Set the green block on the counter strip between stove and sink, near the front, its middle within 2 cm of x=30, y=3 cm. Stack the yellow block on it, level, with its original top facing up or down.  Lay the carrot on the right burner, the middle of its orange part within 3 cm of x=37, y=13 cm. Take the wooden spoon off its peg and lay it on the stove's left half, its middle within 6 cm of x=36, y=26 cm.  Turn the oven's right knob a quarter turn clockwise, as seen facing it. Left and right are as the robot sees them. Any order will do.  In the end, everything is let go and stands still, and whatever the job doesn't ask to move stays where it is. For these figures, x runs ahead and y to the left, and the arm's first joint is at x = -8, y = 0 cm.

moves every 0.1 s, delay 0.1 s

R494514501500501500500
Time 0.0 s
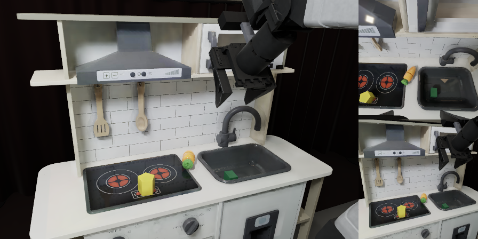C522 R532549392472567569592500538074

R488528502499503500500
R489532502499503500500
R487540503497505499500
R486541509497507499500
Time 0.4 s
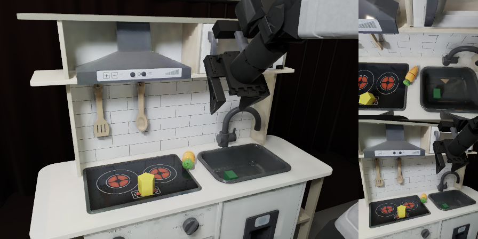C522 R529554392472566569593500538074

R484541511498508500500
R483545513497509499500
R483545515497510499500
R488533513498509500500
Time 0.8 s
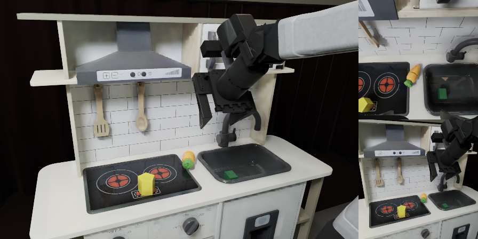C522 R523565395476568570595500533074

R488534514498510500485
R487537514497511500485
R485538513497510499500
R484542513496511499507
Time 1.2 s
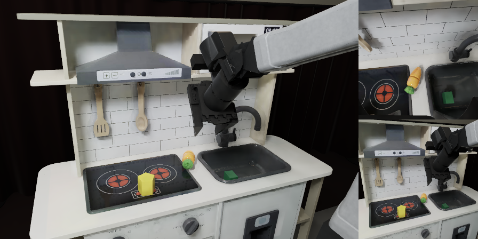C522 R519573400481569570597501525056

R486537514497512499500
R488529514499511500500
R491524515500509500500
R494518515501507500500
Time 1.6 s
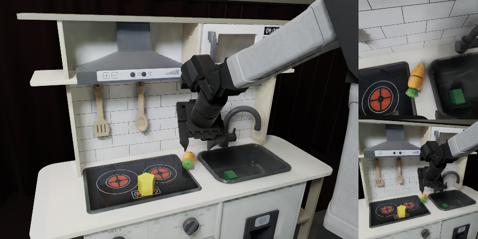C522 R514585403489572568599500516058

R495516515501506500500
R496516512500504500500
R498516509500503500500
R499515508499503500500
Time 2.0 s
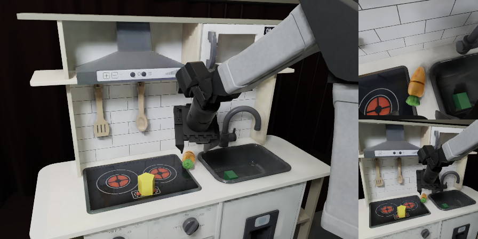C522 R513588407491571570599500512058

R499514507499503499500
R499515507499503499500
R500515506499503499500
R501514505499503499500
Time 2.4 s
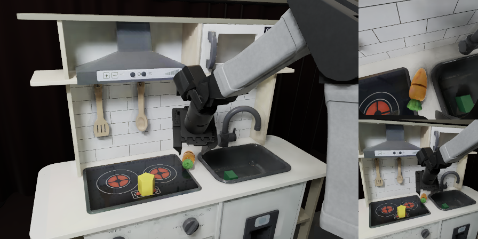C522 R512591408492571570599501511058

R501512503
R501509503
R501508502
R502508502
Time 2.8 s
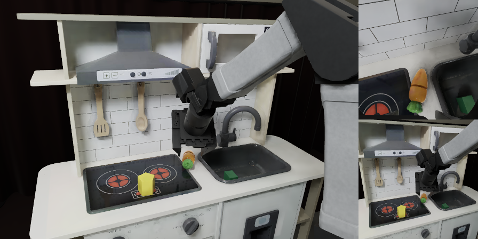C522 R511592409492571570599501510058

R502509501
R502510500
R502508500
R502505500
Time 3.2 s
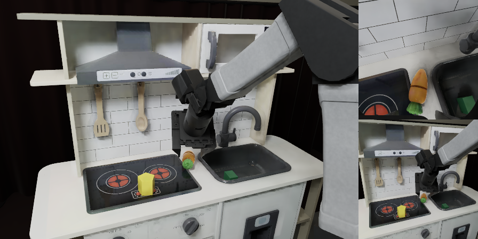C522 R511593409493571570600501509058

hold
hold
hold
R500507509500502500500
R499513516500504500500
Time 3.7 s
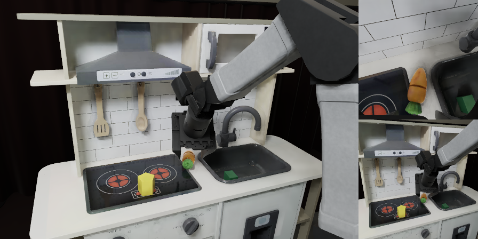C522 R512594409494572569600500509058

R499516520500505500500
R499515517500505500500
R499510513501504501500
R498506512501503501500
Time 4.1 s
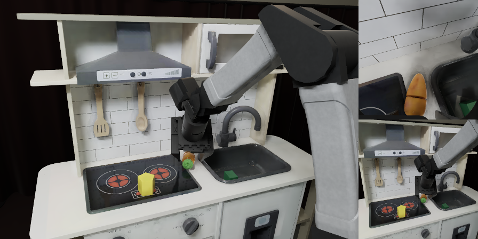C522 R512599415498573569600499504058

R498504511
R498504510501502501500
R499503506
R499504505
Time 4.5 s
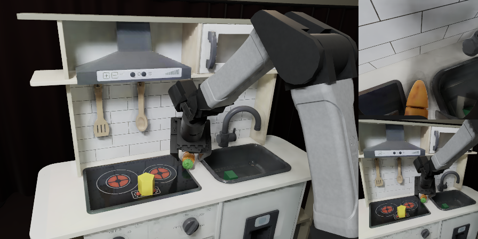C522 R511601418499572569600500501058

R500505505500502500500
R499505507
R500504505
R500502503
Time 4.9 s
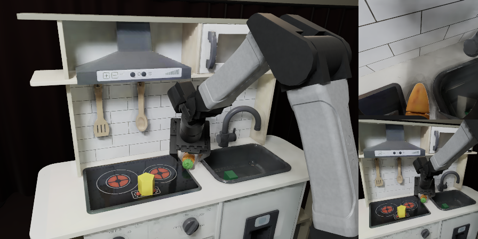C522 R511602420500572570600500500058

hold
hold
R500501500500500500463
R500502500500500500463
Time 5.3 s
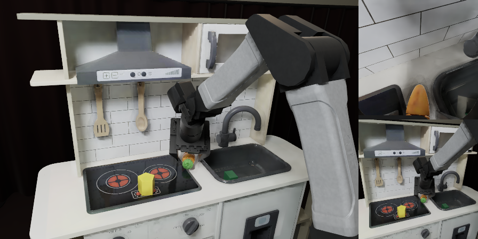C522 R511602420500572570600500499052

R500501500500500500476
R500501499500500500490
R500501499500500500490
R500501499500500500490
R500493496
R499484493
R498483490
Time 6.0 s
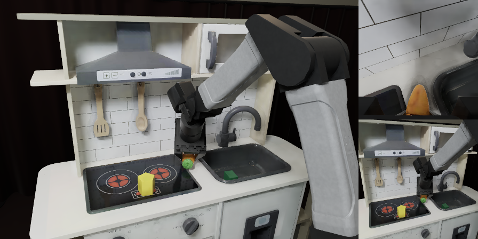C522 R511602420500572570600501499032

R499482488
R498481487
R496481486
R497482485
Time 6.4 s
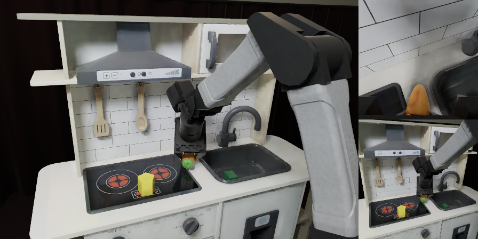C522 R511601419501572570600500498032

R498485484
R501488485
R502491487
R503492489
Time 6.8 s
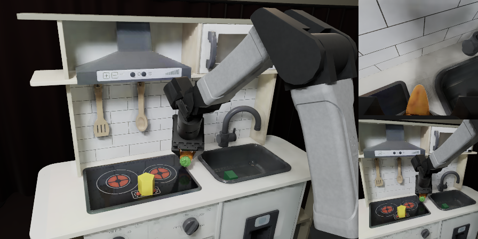C522 R509599417500571570600501498032

R503492490
R503492490
R503492491
R501492493
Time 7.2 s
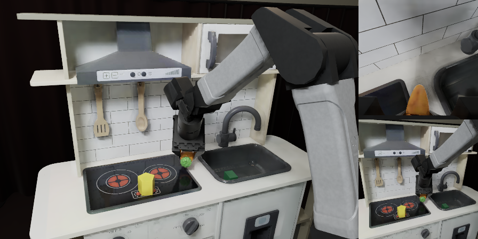C522 R510598416501572570600500498032

R500495496
R500499498
R501502498
R501502499
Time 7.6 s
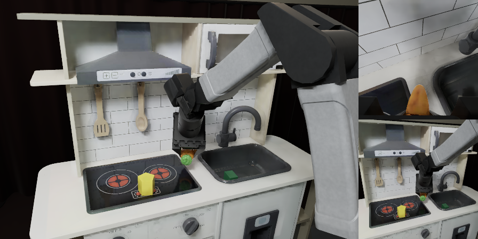C522 R510596415500571570600501499032

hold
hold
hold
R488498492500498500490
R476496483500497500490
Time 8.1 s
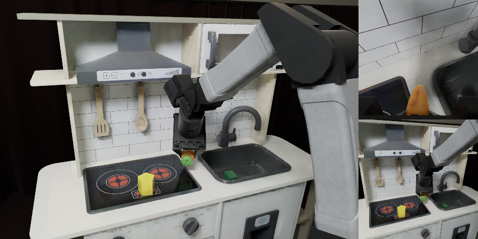C522 R510597414501572570600500499032

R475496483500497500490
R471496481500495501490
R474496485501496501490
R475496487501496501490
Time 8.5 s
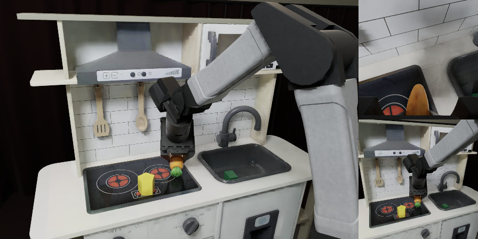C522 R501596408497571570600499504025

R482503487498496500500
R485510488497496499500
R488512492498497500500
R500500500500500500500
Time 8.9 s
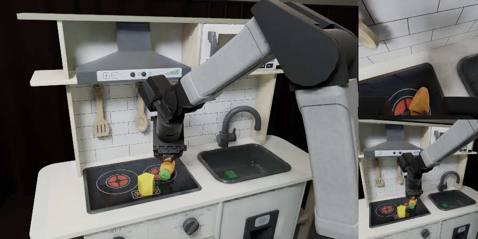C522 R496595405494570571600500508020

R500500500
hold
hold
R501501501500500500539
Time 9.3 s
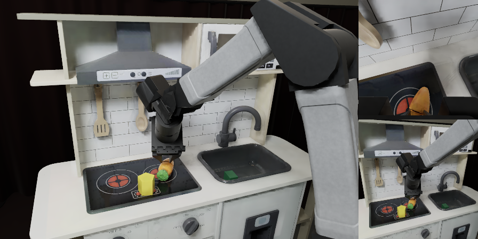C522 R495595404494570571600500509020

R501501501500500500539
R501501501500500500525
hold
hold
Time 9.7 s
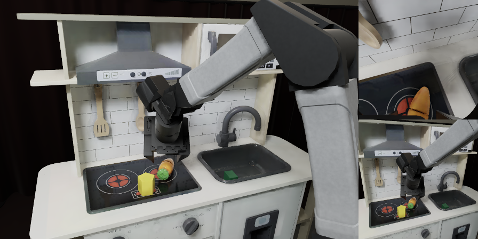C522 R495595404494570571600500509060

hold
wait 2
R500506501498504500500
R500511501496508500500
R500512502496509500500
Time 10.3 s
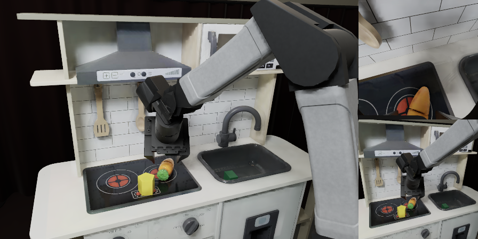C522 R495595404494571570600501508059

R500514503495509499500
R500515502495509499500
R500515502495509499500
R500515503495509499500
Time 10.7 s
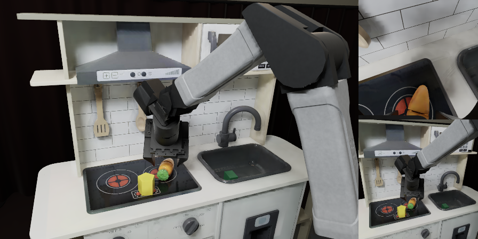C522 R495598404499573568600501500059

R501512502496507499500
R500511502497507499500
R500510502497506499500
R499508503498505499500
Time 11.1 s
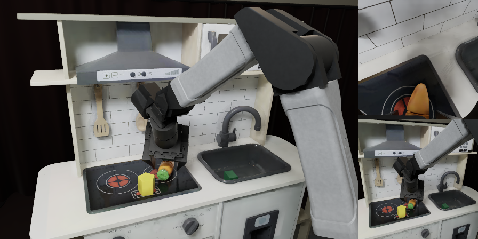C522 R495600404504575566600501493059

R499507503498503499500
R500506502
R499505503
R498505503
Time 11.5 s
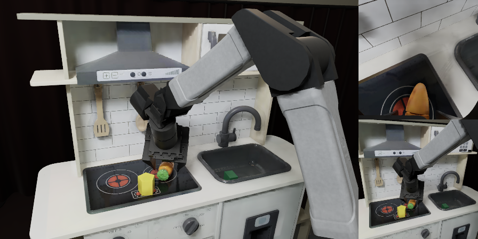C522 R496601404505576565600501491059

R498505503
R499504502
R501503501
hold
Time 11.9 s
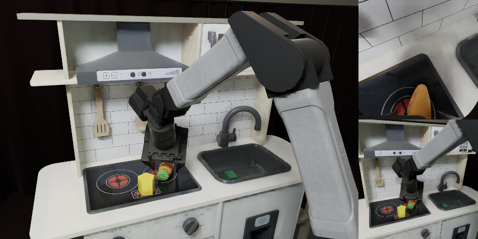C522 R495602404506577564600500490059

hold
R500500501500501500462
R500500501500501500462
R500500501500500500476
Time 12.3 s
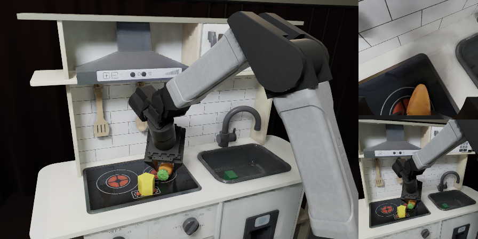C522 R495602405507577564599500490039

R500500500500500500490
R500500500500500500490
R500500500500500500490
R496491497
R492481494
R492482495
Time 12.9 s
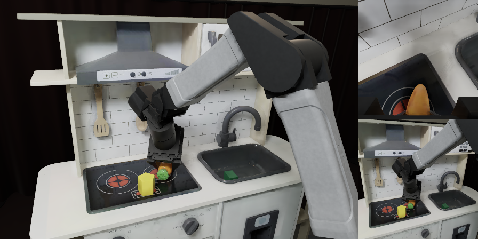C522 R495602405507577563599500489032

R493486496
R496491495
R498494495
R497493497
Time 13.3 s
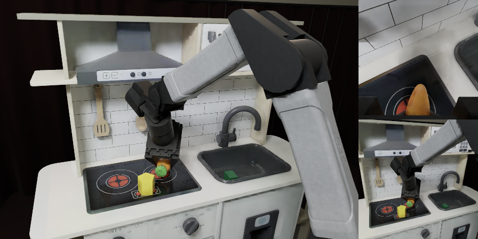C522 R494599404508577563599499488032

R496492498
R496492499
R497492500
R498492501
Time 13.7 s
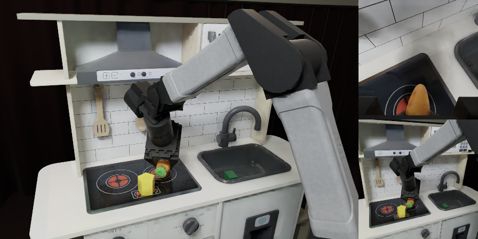C522 R494599403508577563599498489032

R499493501
R499493501
R499495501
hold
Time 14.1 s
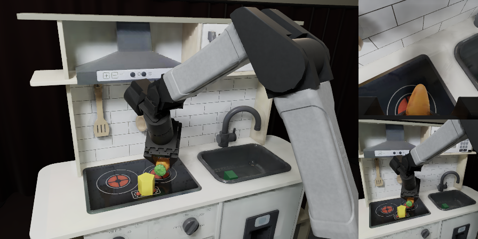C522 R494598403507577564599500489032

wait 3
R498505499
R496508498
R495510497
R495513497499499500490
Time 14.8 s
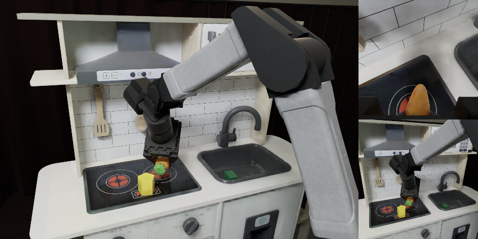C522 R493597403507577564599500489032

R496515497
R498517498
R499520498
R500521498
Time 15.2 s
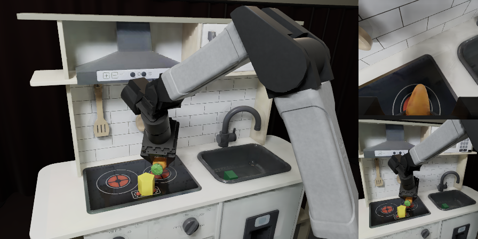C522 R491597403506576565599502490032

R502521497
R503522496497499497490
R503522496497499497490
R504522495497499497490
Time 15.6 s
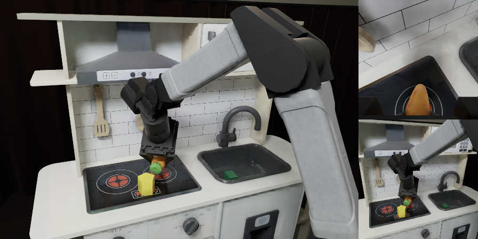C522 R491597404505575566599503490032

R504522495497500497490
R504520495497500497490
R502513497498500498490
R500504499
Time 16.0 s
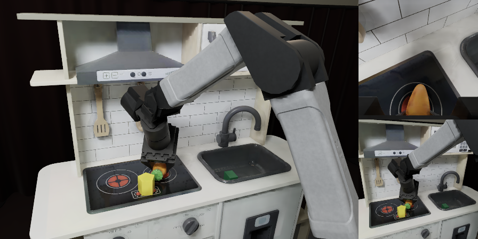C522 R492602402507577564599500490032

hold
hold
hold
R500500500500500500534
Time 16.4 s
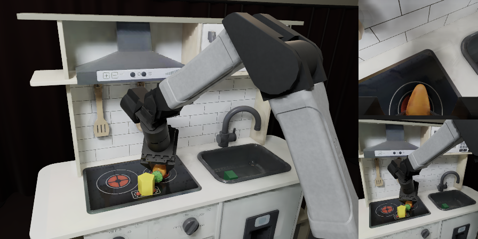C522 R492602402506577564599500490032

R500500500500500500534
R500500500500500500526
hold
hold
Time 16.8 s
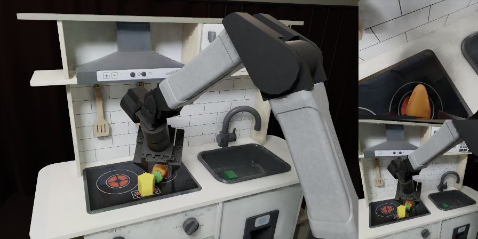C522 R491602402506577564599500490066

hold
hold
R499489486
R498478472
R499466461499499500500
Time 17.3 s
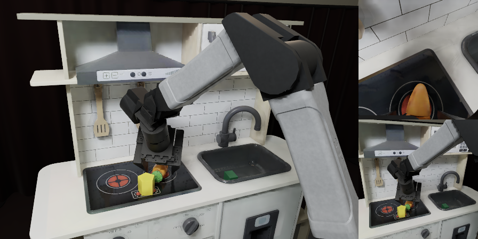C522 R491602401507577564599500490065

R500454457499498501500
R516454474498496501500
R534463490496494500500
R535479497495495498500
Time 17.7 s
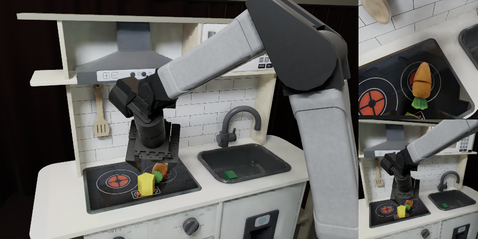C522 R490592390502578563600501495065

R539490505493493497500
R536493507493490497500
R529493505494489499500
R529491510496489500500
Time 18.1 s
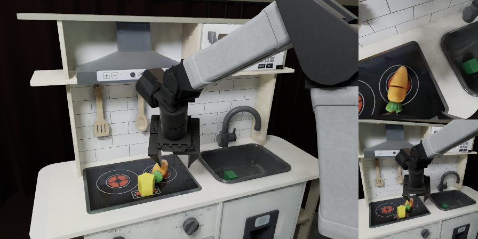C522 R503591392504581558600497497065

R529490514497488502500
R531491517497487502500
R534494519497487502479
R533497519497486502479
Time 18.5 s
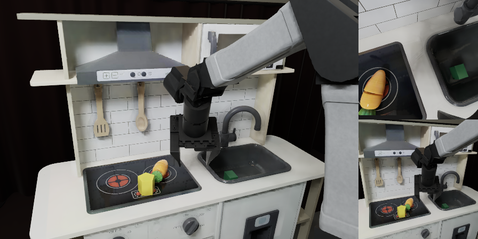C522 R515592396502585553600496503059

R532499518498485502492
R520497513499487502510
R519500513499487502500
R522504515498487502500
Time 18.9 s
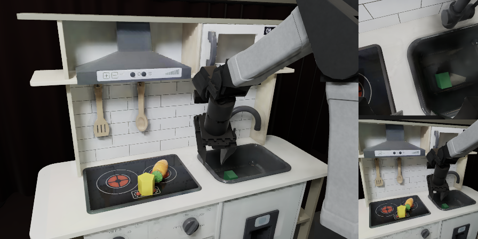C522 R527594402498587549599497510044

R520506513498488501500
R525512515497489500500
R523514514497488500500
R520514515497488501500
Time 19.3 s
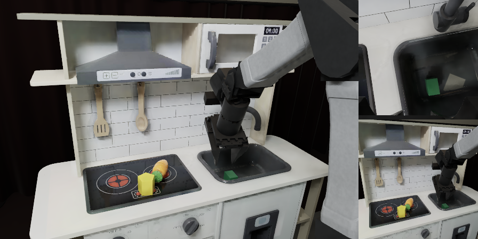C522 R535597406495589546599497517044

R517510515498489501500
R512507515500491501500
R505503516502492502500
R501501516503493502500
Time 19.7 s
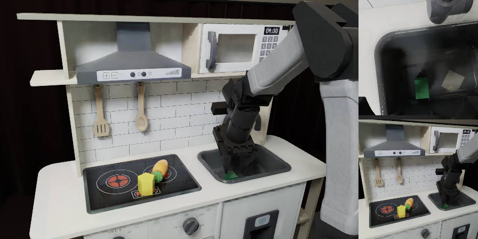C522 R542604407493592540597498523044

R500500516503494502500
R500499516503495502500
R501499515503496502500
R503499515503496502500
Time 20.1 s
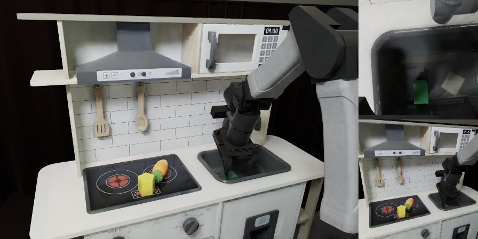C522 R542606408491592539596499527044

R503499515503496502500
R501497513503497502500
R499495512503497502500
R498493511503497501500
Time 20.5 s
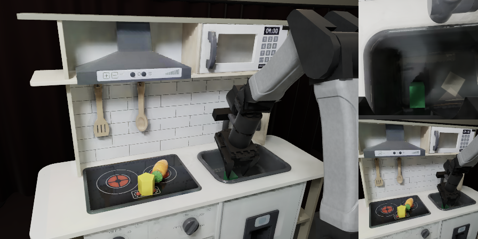C522 R544608409490592538596499528044

R498492511503498501500
R498493511503498501500
R499493510503498501500
R499495508502498501500
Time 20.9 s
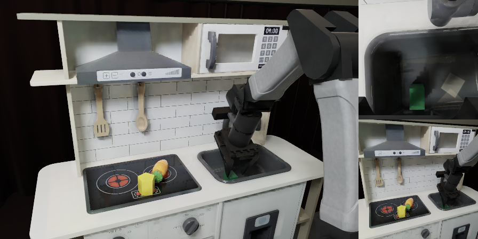C522 R543608411489591539596499528044

R499497504
R500499502
hold
hold
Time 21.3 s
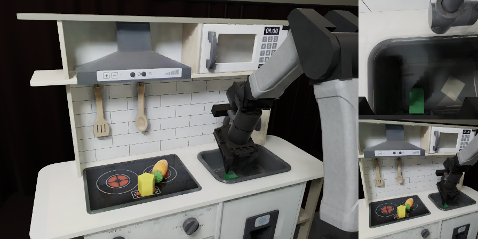C522 R543606412488591541595499530044

hold
R500507503
R499513505
R498516507500499500500
R498515506
